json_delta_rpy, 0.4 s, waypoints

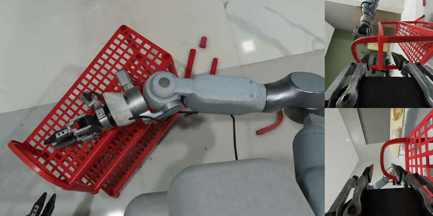R 235 325 545, -34 94 -6, -5 -8 -100, 54. L 118 372 430, 87 -49 4, -5 -16 -99, 54. Camera 69 80 1432, 25 -3 -97, -11 -99 0

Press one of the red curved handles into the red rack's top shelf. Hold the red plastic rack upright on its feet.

{"right": {"position": {"x": 1.0, "y": -0.2, "z": 3.1}, "rotation": {"roll": 0.4, "pitch": 0.0, "yaw": -0.1}, "grip": 0.54}, "left": {"position": {"x": 0.9, "y": 0.6, "z": 2.8}, "rotation": {"roll": -0.1, "pitch": -0.4, "yaw": 0.2}, "grip": 0.54}}
